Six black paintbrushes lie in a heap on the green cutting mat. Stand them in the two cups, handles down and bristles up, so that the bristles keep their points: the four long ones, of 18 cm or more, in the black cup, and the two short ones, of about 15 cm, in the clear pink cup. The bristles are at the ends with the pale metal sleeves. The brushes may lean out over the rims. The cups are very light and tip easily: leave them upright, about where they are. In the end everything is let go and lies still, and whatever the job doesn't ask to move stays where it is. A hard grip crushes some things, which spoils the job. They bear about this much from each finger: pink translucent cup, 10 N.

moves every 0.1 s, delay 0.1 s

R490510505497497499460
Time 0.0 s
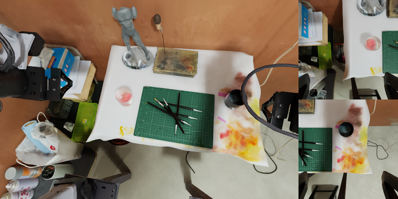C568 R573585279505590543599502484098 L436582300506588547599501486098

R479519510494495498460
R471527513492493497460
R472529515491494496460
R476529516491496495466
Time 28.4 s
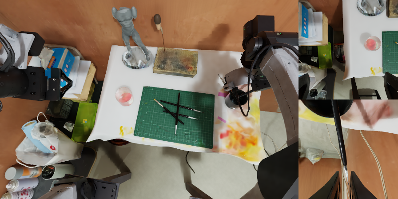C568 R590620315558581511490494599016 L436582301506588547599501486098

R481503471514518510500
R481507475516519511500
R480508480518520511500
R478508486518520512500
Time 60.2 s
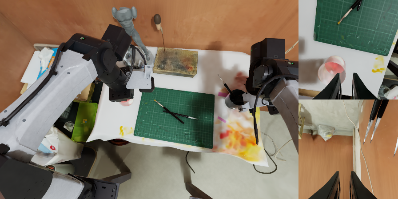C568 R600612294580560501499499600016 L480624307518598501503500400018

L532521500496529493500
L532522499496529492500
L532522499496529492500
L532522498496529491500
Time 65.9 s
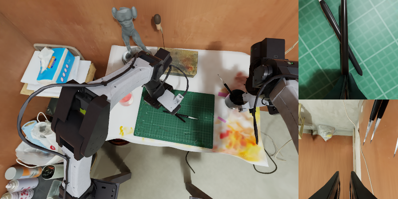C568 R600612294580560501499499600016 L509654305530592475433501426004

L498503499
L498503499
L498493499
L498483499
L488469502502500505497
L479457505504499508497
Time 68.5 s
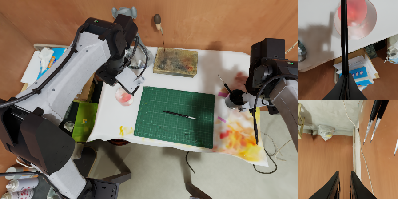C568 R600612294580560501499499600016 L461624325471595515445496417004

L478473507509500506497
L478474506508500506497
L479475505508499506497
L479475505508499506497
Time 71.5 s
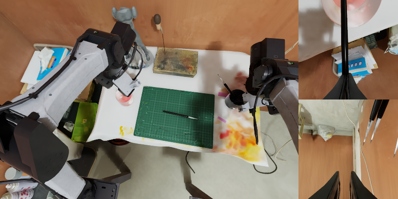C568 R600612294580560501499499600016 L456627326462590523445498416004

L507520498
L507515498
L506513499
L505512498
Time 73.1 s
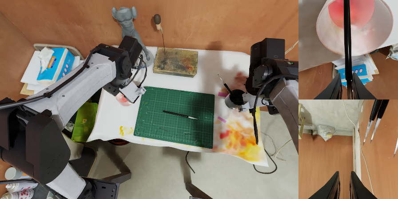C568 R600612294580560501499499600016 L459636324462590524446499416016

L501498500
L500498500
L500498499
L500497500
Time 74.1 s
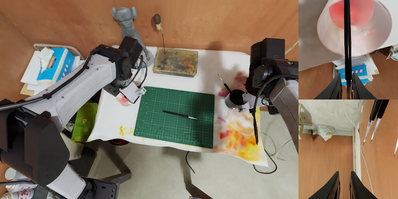C568 R600612294580560501499499600016 L459636324463590524446500416016

L536486484498496495500
L541490482498495493500
L535499480496494494500
L534507479494493494500
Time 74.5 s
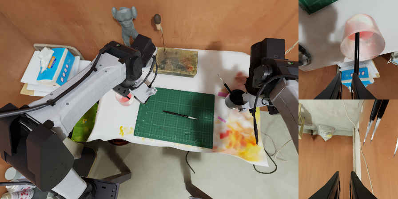C568 R600612294580560501499499600016 L471631320468591526447505416016

L536511480493492493500
L539515480492491493500
L529517484493493495500
L529517484493493496500
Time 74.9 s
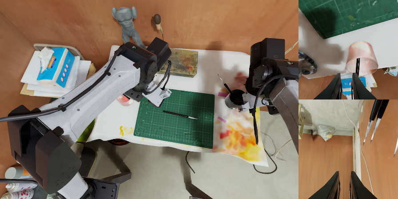C568 R600612294580560501499499600016 L483631315475594522451508413016

L532516484493493495500
L539516483493492494500
L532516485493494496500
L531516484493493496500
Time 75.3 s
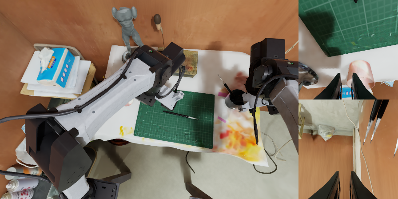C568 R600612294580560501499499600016 L493633311481596518456508410016

L532517483492493496500
L538517482492492494500
L531516484493494496500
L531517484492494496500
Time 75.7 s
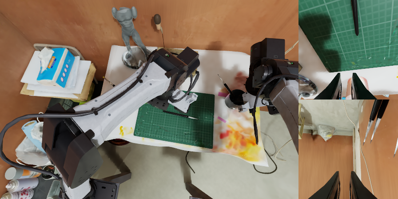C568 R600612294580560501499499600016 L504635306487598514461508408016

L533517484492493496500
L537518483492493495500
L531517483493494497500
L526517485493495497500
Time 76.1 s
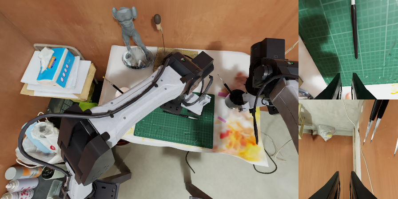C568 R600612294580560501499499600016 L515636302493599510466507406016

L522515489493495498500
L521515490494495498500
L519516490494496499500
L516516490494497500500
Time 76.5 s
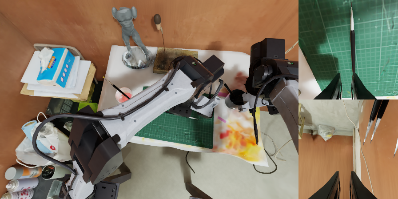C568 R600612294580560501499499600016 L522637299498600507470506405016

L513515492495497500500
L511515494495497500500
L510514494495498501500
L511514495496498501500
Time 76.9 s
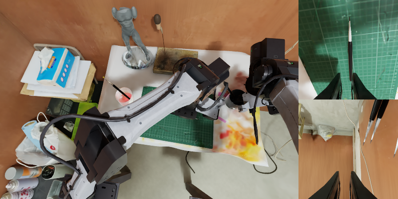C568 R600612294580560501499499600016 L526638297500600505473504404016

L511515494496499501500
L507515494496499501500
L505515496496499502500
L503514498496500502500
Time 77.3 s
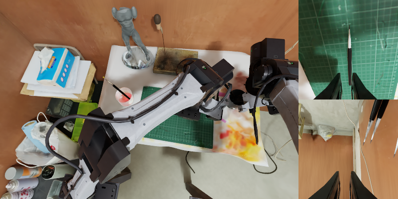C568 R600612294580560501499499600016 L528638296501600504474504403016

L502514498497500502500
L501514498497500502500
L501514498497500502500
L501513498497500502500
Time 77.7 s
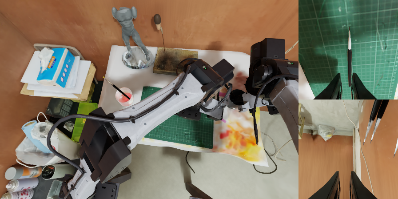C568 R600612294580560501499499600016 L528639296501600503475503403016

L501509499
L501503500
L502497500
L501496500
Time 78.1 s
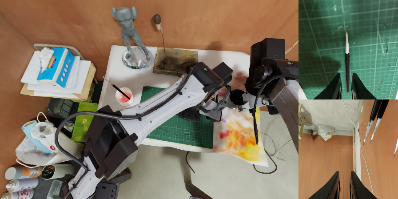C568 R600612294580560501499499600016 L528643296499600500475500403016

L501497500
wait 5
L500508500
L500516501
L500522501
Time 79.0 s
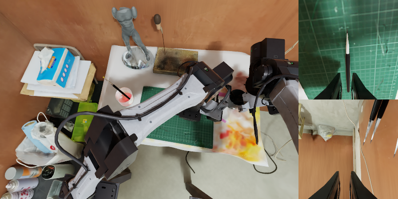C568 R600612294580560501499499600016 L529643296499600500475500403016

L500523501
L502521502
L502517502
L501517501
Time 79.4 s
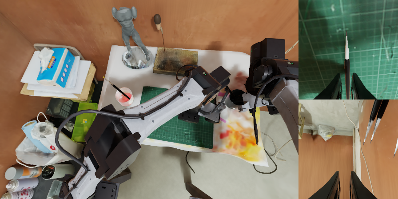C568 R600612294580560501499499600016 L529647295500600500475500403016

L499517500
L498519499
L498518499
L498517500
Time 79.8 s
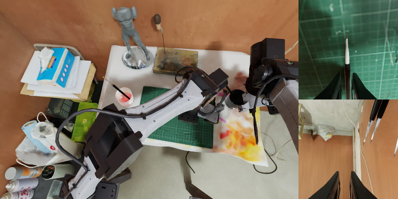C568 R600612294580560501499499600016 L529650295500600501475501403016

L499513500
L499511500
L499509500
L498509500
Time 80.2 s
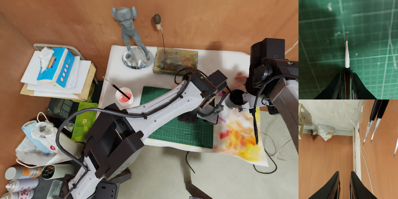C568 R600612294580560501499499600016 L529652296500600501475501403016

L498509499
L498509499
L498508499
L499506500
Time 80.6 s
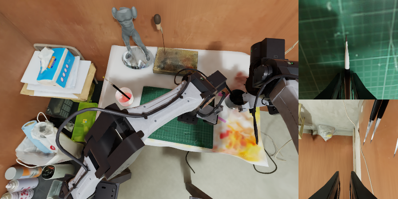C568 R600612294580560501499499600016 L529653295500600501475501403016

L499505500
L499503500
hold
hold
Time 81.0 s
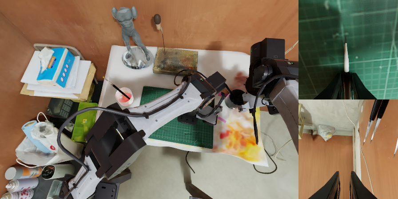C568 R600612294580560501499499600016 L528654295500600501475501403016

hold
hold
L499500500500500501484
L499500500500500501484
L499500500500500500495
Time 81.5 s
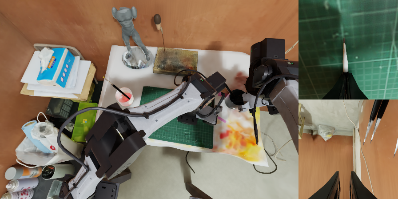C568 R600612294580560501499499600016 L528654295500600501475501403004

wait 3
L500490500
L499480500
L493466503500499497497
L489454507500498492498
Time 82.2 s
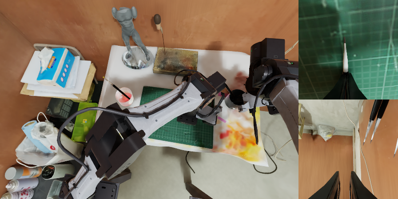C568 R600612294580560501499499600016 L528653295499600500475500403004

L480448509500497486498
L472441514501496480498
L468441517501495475498
L472446520502496472498
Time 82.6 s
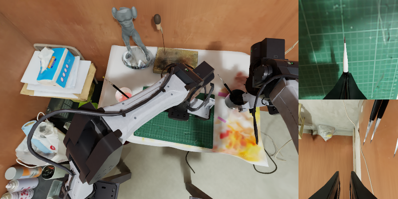C568 R600612294580560501499499600016 L519643297507600497480499402004

L474452519501497471498
L475455519501498470498
L476458517501499471498
L477458516502499471498
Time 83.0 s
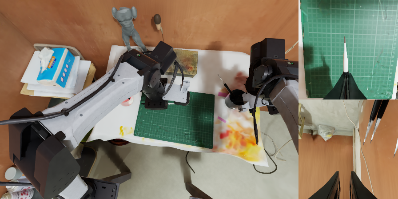C568 R600612294580560501499499600016 L506633302529596496489499401004

L486464511503501476498
L486465510503502477498
L486467510503502478498
L484468508502502478498
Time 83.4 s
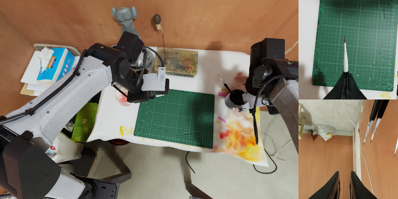C568 R600612294580560501499499600016 L497627307547588495494498400004

L489471506503502483498
L494472503504503485498
L495473500504503486498
L494473501503502487498
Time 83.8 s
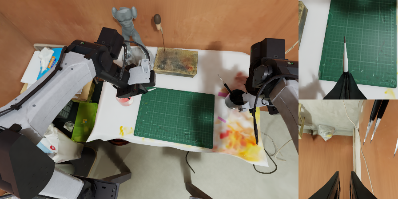C568 R600612294580560501499499600016 L491624310558581496496498400004

L491474502503501488498
L493475501503501489498
L496476501504501490497
L497476501504501490498
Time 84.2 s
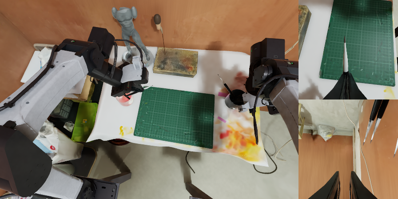C568 R600612294580560501499499600016 L488623311564577495496496400004

L496476502504501491497
L496477502504501491497
L498478501504501493497
L501479501505501494497
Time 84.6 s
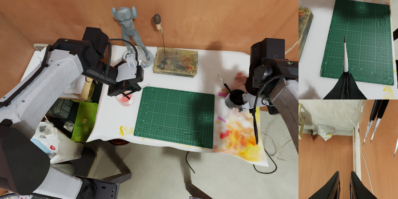C568 R600612294580560501499499600016 L486621311567574495497496400004

L503480501505501494497
L503480502505501495497
L502480502505501495497
L502481502505501495497
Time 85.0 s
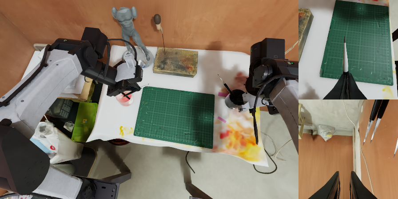C568 R600612294580560501499499600016 L486621311568573494497496400004

L502482502505501496497
L501486501504501497497
L501491500503501498497
L500497500
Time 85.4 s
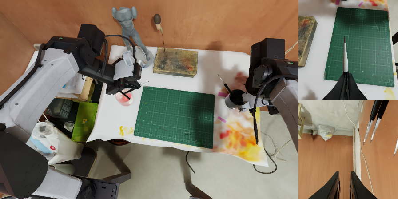C568 R600612294580560501499499600016 L486617312570571497495500400004

hold
L499502500
L499502500
L499502500
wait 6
L495516503
L491529507499499501497
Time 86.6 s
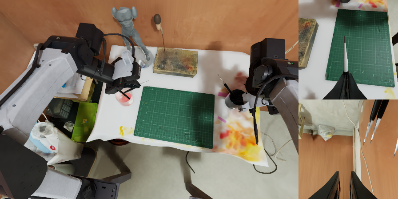C568 R600612294580560501499499600016 L486616312571570497495501400004

L490532507
L490537506
L491536505
L493532503
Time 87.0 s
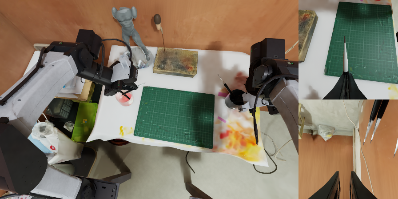C568 R600612294580560501499499600016 L483623313571571498497500400004

L493529503
L495525502
L495524501
L496521500
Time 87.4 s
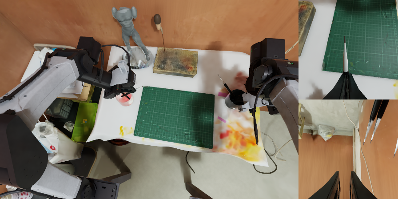C568 R600612294580560501499499600016 L480629313570571498496501400004

L496519499
L497518499
L496519498
L497518498
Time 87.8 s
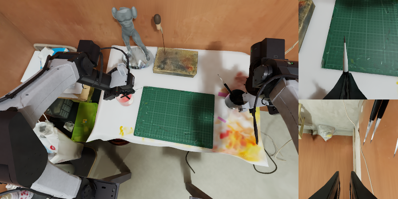C568 R600612294580560501499499600016 L479632313570571499496502400004

L497517497
L497516497
L498515497498500500514
L499513498498500500514
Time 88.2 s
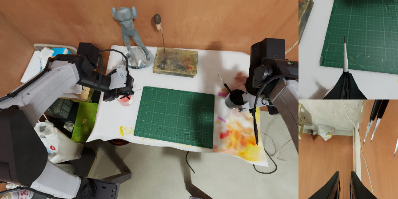C568 R600612294580560501499499600016 L478634313570571499496502400005

L500512498498500500511
L501510498
L501510497
L501510497497500500500
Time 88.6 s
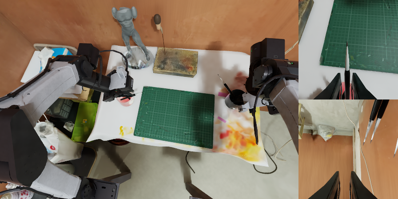C568 R600612294580560501499499600016 L478635313570571499496503400016

L500509497497500500500
L501506498
L501502499
hold
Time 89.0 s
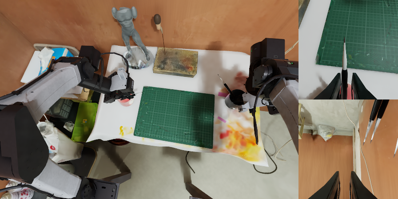C568 R600612294580560501499499600016 L477637312570571497496500400016

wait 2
L494491500500500501500
L488481500500500502500
L486470501500500506500
L485462502501500510500
L489457499502501516500
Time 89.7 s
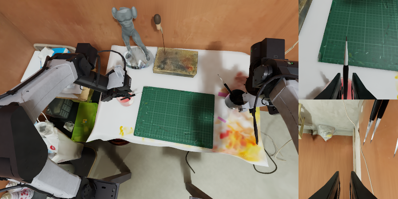C568 R600612294580560501499499600016 L475633313569572497497499400016

L490455494502501520500
L492465492501501517500
L494478490500500512500
L492491490498499508500
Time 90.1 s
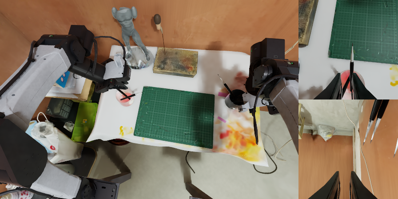C568 R600612294580560501499499600016 L474622315560580499495502400016

L492495493499499506500
L494494495500499505500
L495493497501499504500
L496493498502499503500
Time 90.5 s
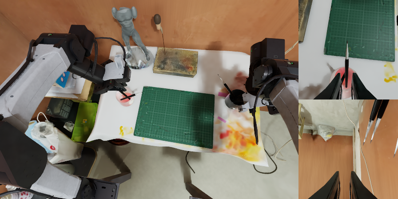C568 R600612294580560501499499600016 L473622313557582496496498400016

L498492500503500502500
L500494501
L501497501
hold
